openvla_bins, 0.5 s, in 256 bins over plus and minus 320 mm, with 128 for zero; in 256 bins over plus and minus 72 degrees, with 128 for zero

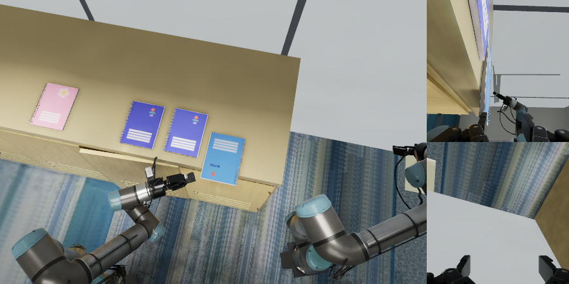R 783 21 1430, -7 -14 99, -99 9 -6, 88. L -81 137 1349, 95 -29 10, 0 -34 -94, 49. Camera 1753, 0 -35 -94

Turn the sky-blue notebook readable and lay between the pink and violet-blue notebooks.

128 128 128 128 128 128 255 133 129 135 128 128 128 141
